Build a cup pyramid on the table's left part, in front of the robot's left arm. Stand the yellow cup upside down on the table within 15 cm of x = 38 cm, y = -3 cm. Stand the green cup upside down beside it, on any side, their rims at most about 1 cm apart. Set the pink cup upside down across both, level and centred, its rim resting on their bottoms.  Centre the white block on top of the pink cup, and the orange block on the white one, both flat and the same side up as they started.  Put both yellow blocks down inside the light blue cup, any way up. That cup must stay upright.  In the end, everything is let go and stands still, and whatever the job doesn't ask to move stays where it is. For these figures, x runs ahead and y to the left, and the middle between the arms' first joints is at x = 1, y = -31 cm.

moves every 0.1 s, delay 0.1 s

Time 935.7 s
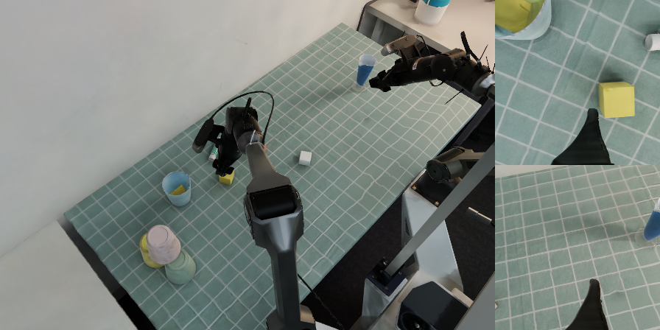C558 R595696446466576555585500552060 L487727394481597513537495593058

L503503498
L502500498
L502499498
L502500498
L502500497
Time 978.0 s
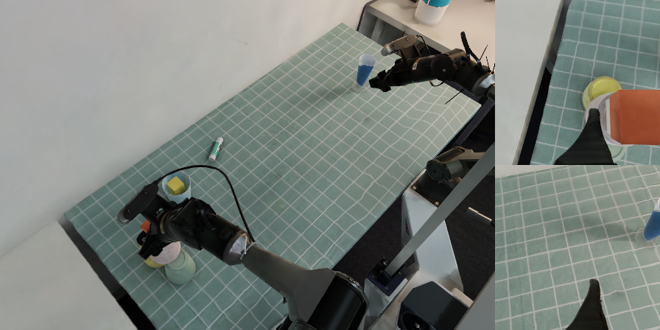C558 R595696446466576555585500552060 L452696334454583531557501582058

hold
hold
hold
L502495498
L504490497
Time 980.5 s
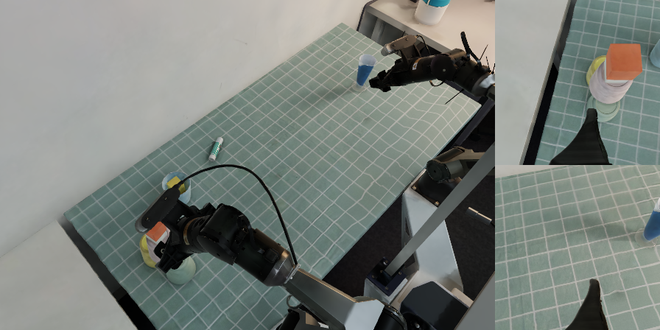C558 R595696446466576555585500552060 L465680322453583531556501583060

L503495500
L502497500
hold
hold
hold
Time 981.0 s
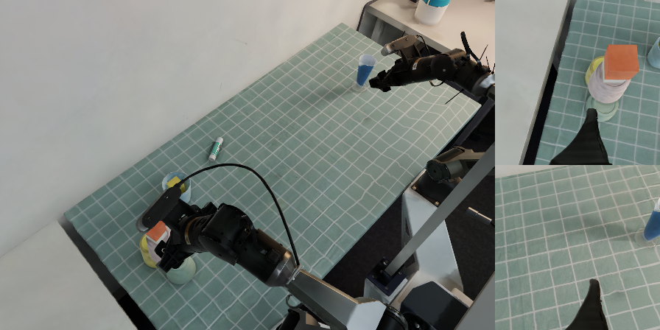C558 R595696446466576555585500552060 L465679322453582532557501582060

hold
hold
hold
hold
hold
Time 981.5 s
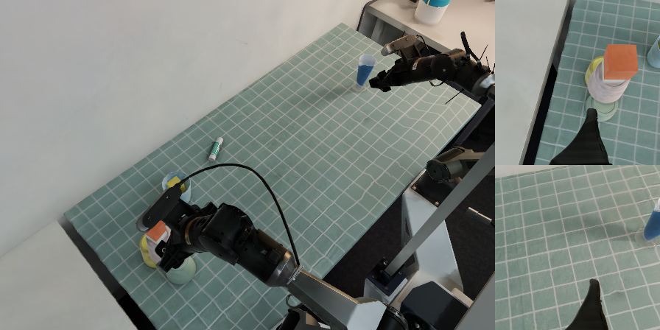C558 R595696446466576555585500552060 L465679322453582532557501582060

hold
hold
hold
hold
hold
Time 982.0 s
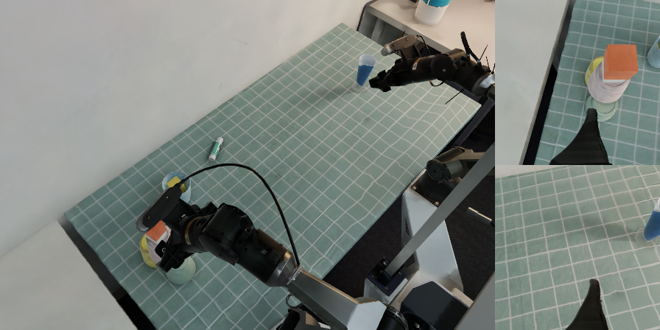C558 R595696446466576555585500552060 L465679322453582532557501582060

done
